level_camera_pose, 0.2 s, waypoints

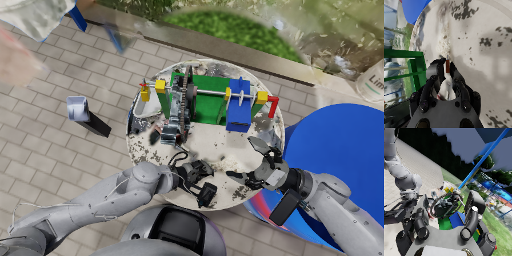R 105 496 76, -90 -27 35, 44 -55 71, 90. L 56 763 70, 77 60 19, -34 65 -68, 8. Camera 805, 0 96 28, 100 0 0
R526624269410473535544445571090 L514691268577560519466565432008

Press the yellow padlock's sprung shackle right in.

R526624269410473535544445570090 L513693268577561519464565433000
